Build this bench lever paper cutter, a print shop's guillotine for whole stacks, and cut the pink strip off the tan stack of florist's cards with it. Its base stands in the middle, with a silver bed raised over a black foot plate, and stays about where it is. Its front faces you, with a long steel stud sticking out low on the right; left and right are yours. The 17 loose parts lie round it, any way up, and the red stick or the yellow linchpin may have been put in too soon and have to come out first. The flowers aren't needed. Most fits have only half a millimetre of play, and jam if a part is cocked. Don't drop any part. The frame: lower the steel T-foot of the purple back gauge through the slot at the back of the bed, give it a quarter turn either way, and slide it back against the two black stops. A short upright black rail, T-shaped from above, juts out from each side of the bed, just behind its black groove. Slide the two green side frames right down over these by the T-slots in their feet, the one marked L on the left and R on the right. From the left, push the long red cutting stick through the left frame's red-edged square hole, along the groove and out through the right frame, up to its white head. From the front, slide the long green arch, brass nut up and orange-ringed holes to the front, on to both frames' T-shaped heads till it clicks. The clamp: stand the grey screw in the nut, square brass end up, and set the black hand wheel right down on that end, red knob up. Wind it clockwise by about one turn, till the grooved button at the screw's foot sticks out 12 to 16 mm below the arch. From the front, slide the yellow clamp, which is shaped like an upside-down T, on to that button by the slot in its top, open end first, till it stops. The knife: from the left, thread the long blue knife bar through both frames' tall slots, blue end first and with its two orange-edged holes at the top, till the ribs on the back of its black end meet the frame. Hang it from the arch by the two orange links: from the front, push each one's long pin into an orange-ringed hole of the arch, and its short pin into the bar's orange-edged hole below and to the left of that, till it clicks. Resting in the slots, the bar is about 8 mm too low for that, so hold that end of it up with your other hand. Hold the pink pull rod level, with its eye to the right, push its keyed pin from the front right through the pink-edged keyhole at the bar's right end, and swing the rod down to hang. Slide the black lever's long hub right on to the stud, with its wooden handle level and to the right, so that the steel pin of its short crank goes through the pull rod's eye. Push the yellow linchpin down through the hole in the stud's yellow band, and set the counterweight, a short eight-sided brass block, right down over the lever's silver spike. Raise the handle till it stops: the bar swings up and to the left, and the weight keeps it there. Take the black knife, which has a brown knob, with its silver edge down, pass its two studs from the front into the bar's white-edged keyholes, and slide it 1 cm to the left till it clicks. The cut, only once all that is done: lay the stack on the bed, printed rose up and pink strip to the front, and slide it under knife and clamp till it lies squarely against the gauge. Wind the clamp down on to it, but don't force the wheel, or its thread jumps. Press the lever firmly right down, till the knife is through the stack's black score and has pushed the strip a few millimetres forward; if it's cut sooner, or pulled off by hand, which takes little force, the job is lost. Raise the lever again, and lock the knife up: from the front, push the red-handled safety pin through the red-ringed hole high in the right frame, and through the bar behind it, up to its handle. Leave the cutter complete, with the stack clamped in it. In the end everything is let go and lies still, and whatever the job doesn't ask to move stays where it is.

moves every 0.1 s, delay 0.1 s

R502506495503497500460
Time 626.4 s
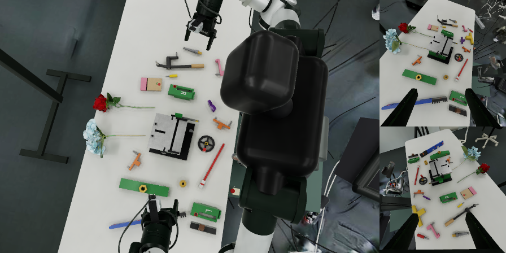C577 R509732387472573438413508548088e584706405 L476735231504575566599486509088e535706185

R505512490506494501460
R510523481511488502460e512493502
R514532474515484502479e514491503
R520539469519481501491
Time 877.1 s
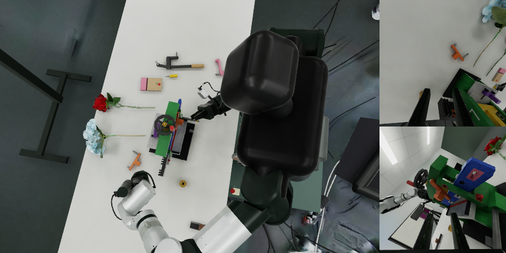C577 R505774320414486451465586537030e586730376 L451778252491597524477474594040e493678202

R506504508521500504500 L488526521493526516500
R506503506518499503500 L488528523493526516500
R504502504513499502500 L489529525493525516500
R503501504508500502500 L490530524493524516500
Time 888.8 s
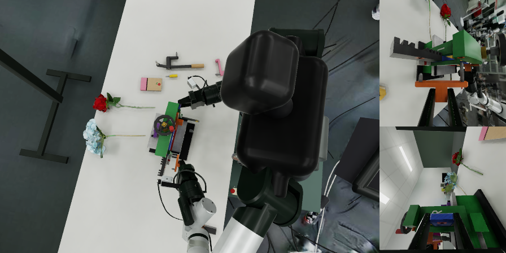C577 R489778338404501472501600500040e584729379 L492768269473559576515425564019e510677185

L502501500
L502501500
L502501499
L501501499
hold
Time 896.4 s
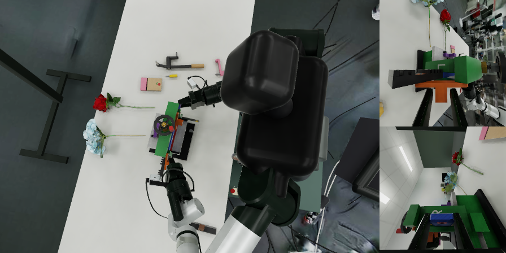C577 R488778338404501472501600500040e584729379 L481768270473558577514423562030e506678188

R500500500500500500510
hold
hold
hold
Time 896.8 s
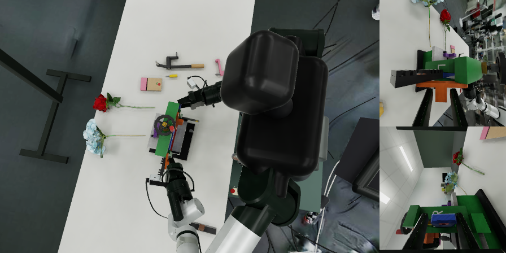C577 R488778338404500472500600500050e584729379 L481768270473558577514423562030e506677188

hold
R509501503 L502495494
R516501505 L504490487
R530503511502499499500 L509486483502499498500
R540504515504498498500 L513484483503498496500
R542510524514494494489 L519488495508496491500
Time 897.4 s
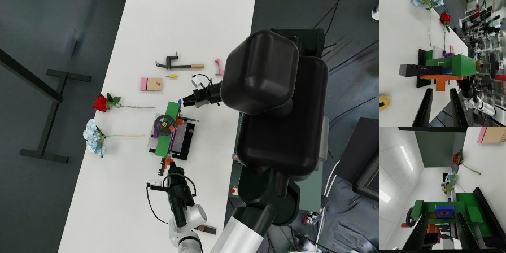C577 R496777340404500471500600501050e588726382 L483763265474557578512422561030e508673186

R538514529523490492489 L522490508513493486500
R535515534527488491493 L529492516517491481500
R534515535527488491500 L533492518519490478500e508518497
R534514535527488491500 L534492518519490478500e510521496
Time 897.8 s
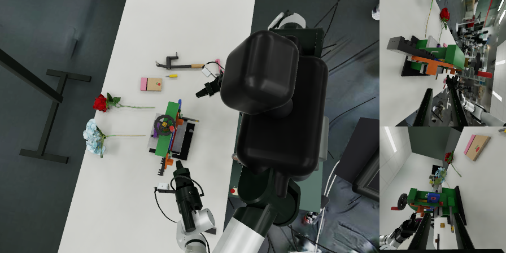C577 R511783351410521461508594532040e596715394 L492759268475546585487411544030e510673184

R534514535527488491500 L531491519519489479500
R535514534527488491500 L527492517516491481500
R535514535527488491500 L523494513513493484500
R535514534526488491500 L516496508510495489500
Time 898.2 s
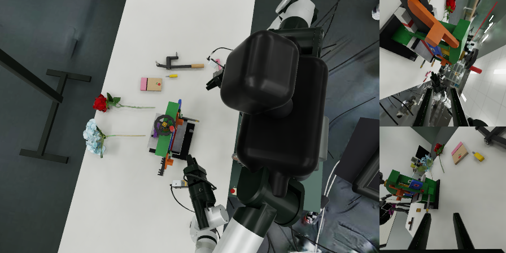C577 R525789364422547460510573567040e600702403 L503755275474531591458411518030e513681184

R534514535527488491500 L512498506507497493500e509512498
R534514534527488491500 L507500503503499497500e508506497
R534513534526489491500 L502500501
R534513533525489491500
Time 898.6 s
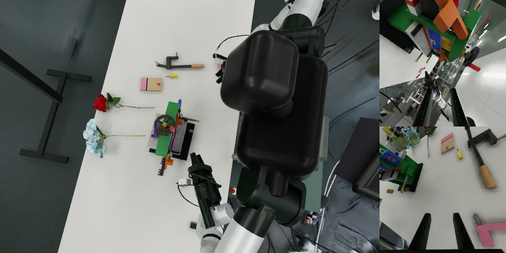C577 R538794378435570470502541591040e605693405 L507754277472526593450414509030e515685184

R534512533525489491500
R529510527521491493500
R524508522517494494500
R516506515512496496500
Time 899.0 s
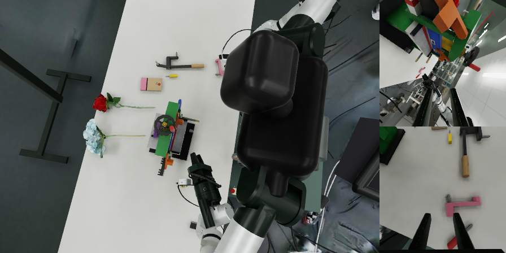C577 R550799390448584487490509599040e613689401 L507754277473526593450414509030e515685184

R510504509507497498500
R505502504503499499500
R503501503
R502501502
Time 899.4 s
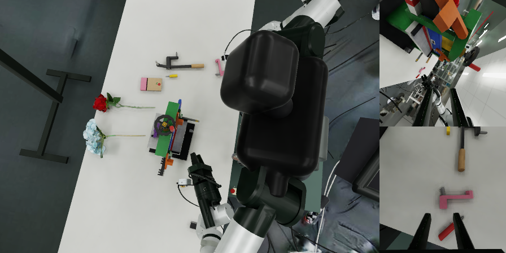C577 R554800393450586493487501599040e616690399 L507754277473526593450414509030e515685184

hold
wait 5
R495509500
R490518500
R484523498
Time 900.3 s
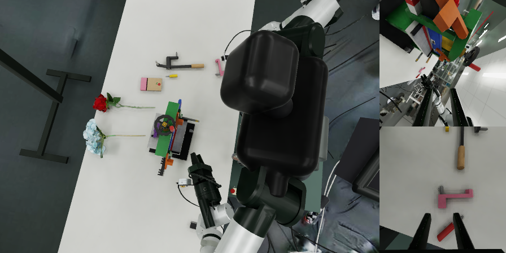C577 R553803394451587493487500599040e615692398 L507754277473526593449414509030e515685184

R482525497
R485519497
R489512498
R495505499
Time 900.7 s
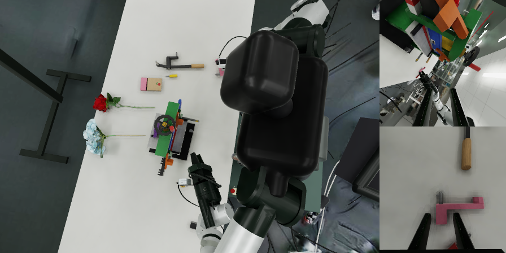C577 R548811393451587493487500599040e610700398 L507754277473526593449414509030e515685184

R497501499
R499500499500499500460
R499500499500499500460
R499500499500500500475
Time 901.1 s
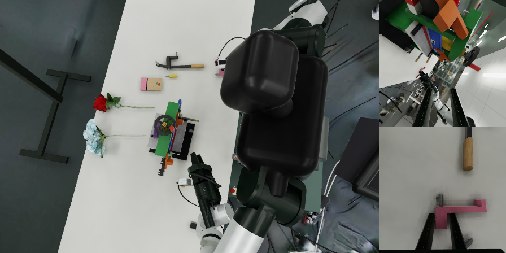C577 R547812393450587493487500599022e609701398 L507754277473526593449414509030e515685184

R499500500500500500481
R500500500500500500481
R500500500500500500481
R500492500
R500485500
R503475502
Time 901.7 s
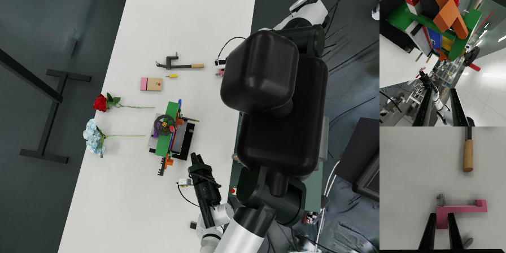C577 R547810393450586493486500599020e610700398 L507754277473526593449414509030e515685184

R506470502
R507475502
R506483502
R503492502
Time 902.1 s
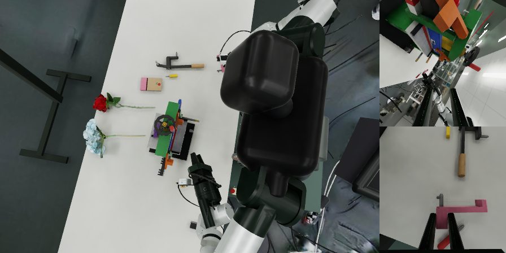C577 R549800393450586493486500599020e614692399 L507754277473526593449414509030e515685184

R501497501
hold
hold
R495497494500501500490 L501503500498501504500
R490495488500502500490 L502506501497502509500
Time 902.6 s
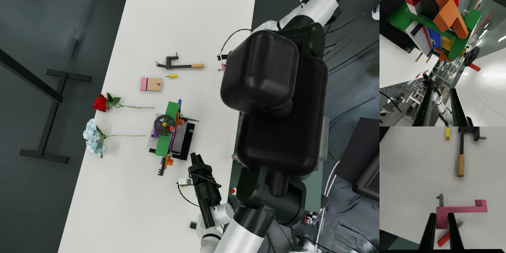C577 R549799393451587493486500599020e615691399 L507754277473526593451414509030e515686184

R479490474500505500490 L502510501495504517500
R472487464500507500490 L502514502493506523500
R464483455499509502490 L503516502492507526500
R461482452499509502490 L503517502492508527500
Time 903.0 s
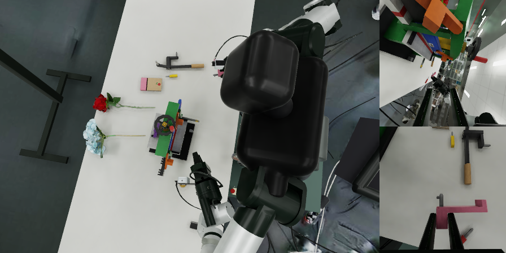C577 R541795382452588498493499600020e618699391 L508759278472526593477405520030e516690184

R458481450498509502490 L503518502492508528500
R458481449498509502490 L503518502491508529500
R458481449499509502490 L504518502491507528500
R458480448498509502490 L504518502492507528500
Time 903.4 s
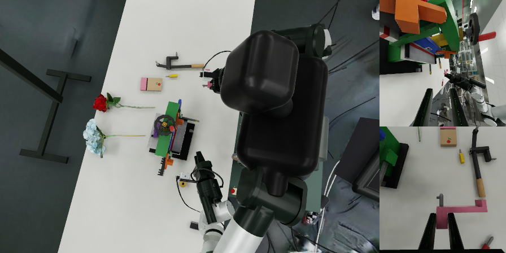C577 R527789364452588505506498600020e616715374 L509766279473526593522408532030e518696186

R459481449498508502490 L504518502492508528500
R460481451498508502490 L503517501491508528500
R466484458498507502490e460524478 L502517501491508528500
R472487464498505501490e462517491 L503518502492507528500
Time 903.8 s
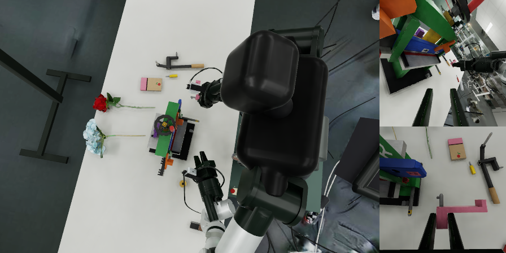C577 R512782346452587510519499598020e604729357 L511773279473526593561430538030e522702188

R480491477 L503518502492507528500
R486493483500501501490 L504517502492507527500
R494497492e485503510 L502514501493506523500
R497498495e487501519 L502512501494505520500
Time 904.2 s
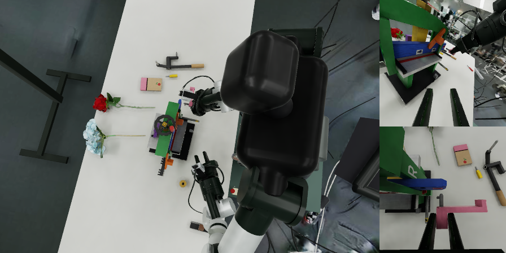C577 R506779337452587512523500597020e594734354 L513781280472526593587465536030e525708190

R498499501 L501508501496504514500
L501505501498502508500
L499502500499501504500
Re496500509
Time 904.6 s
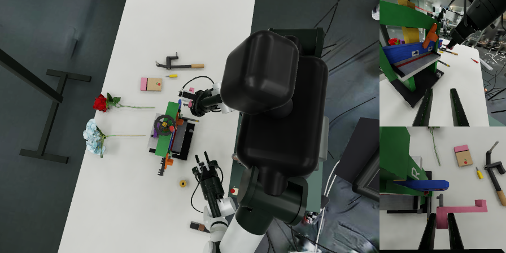C577 R505779337452587512523499597020e591734358 L513784281472526593593483532030e527711192

Re496500509
hold
hold
hold
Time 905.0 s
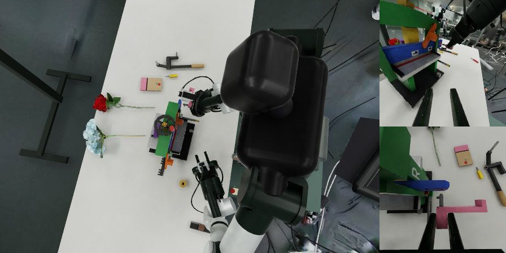C577 R505779337452587512523499597020e590734360 L513784281472526593593484532030e527711192

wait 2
R500500500500500501490
R500501500499500502490
R500501500
R499501501e494499510
R497500501e491500511
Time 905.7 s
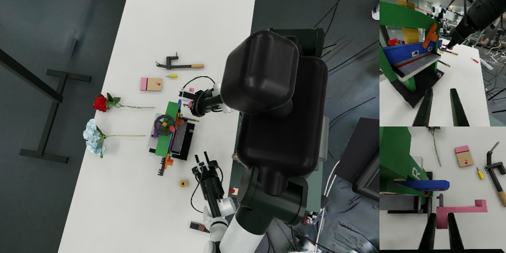C577 R505779337451586511523501597020e590734361 L513784281472526593593484532030e527711192

R496499502
R497499501
R497500501
R497500501
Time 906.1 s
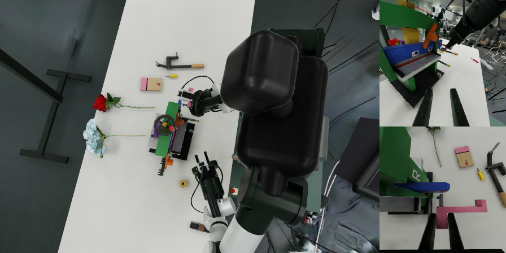C577 R504779337451586511523501597020e588734364 L513784281472526593593484532030e527711192

R497499501e492500507
R497499501e492500508
R497499501
R497500501
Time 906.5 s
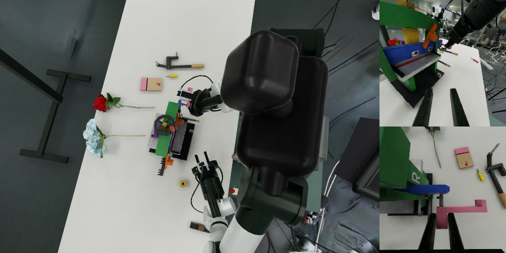C577 R503779337451586511523501597020e586734366 L513784281472526593593484532030e527711192

R497500501
R497500501
R496500502
R496500501e493500505
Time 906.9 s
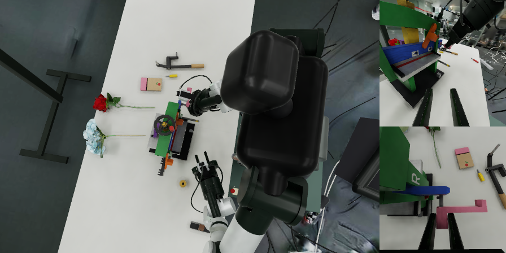C577 R502779337451586511523501597020e585734366 L513784281472526593593484532030e527711192

R495499502e492500505
R500500500500500500490
R500500500
hold
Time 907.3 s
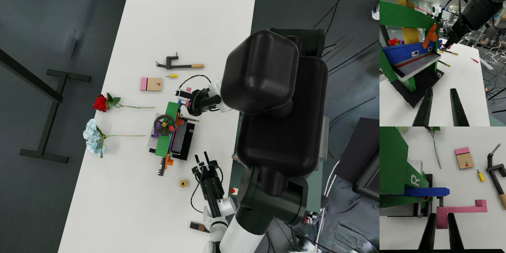C577 R502779337451587511523501597020e583734367 L513784281472526593593484532030e527711192

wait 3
R500499500501500501490
R499499500
R498500500
R497500500
R496500500
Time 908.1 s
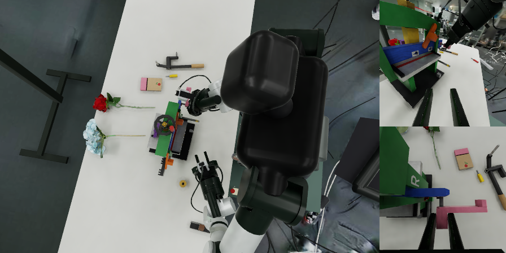C577 R501779338451586512523500597020e583734367 L513784281472526593593484532030e527711192

R496500500
R497500500
R497500500
R496500501e494499504
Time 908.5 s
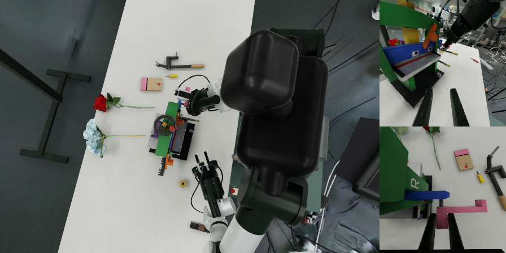C577 R500779338451586512523500597020e582734367 L513784281472526593593484532030e527711192

R496500501e493499505
R497500501
R498500500
R498500500
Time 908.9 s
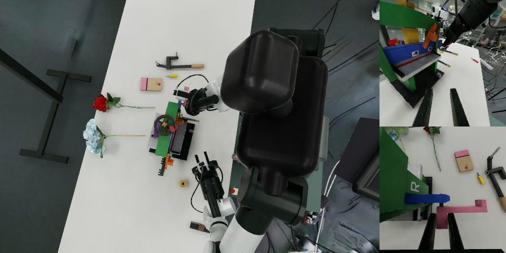C577 R499779338450586511523500597020e581734368 L513784281472526593593484532030e527711192

R497500501
R497500501
R497500501
R497500501
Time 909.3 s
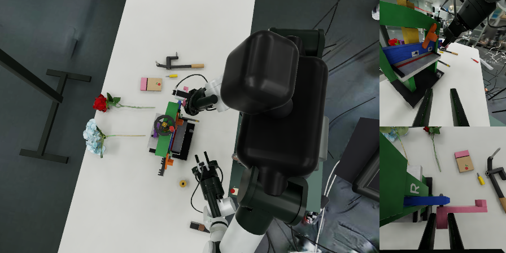C577 R498779338451586511523500597020e580734368 L513784281472526593593484532030e527711192

R496500501
R496500501
R497500501
R497500500
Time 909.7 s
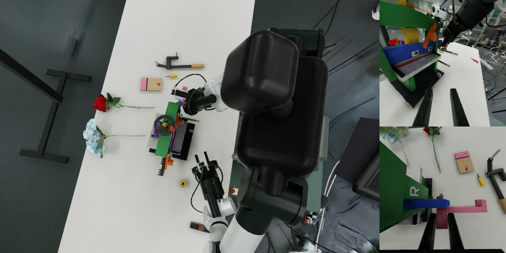C577 R497779339451586511523500597020e579734368 L513784281472526593593484532030e527711192

R498500500
R498500500
R500500500
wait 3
R500500500493500501490
R500500499487500503490
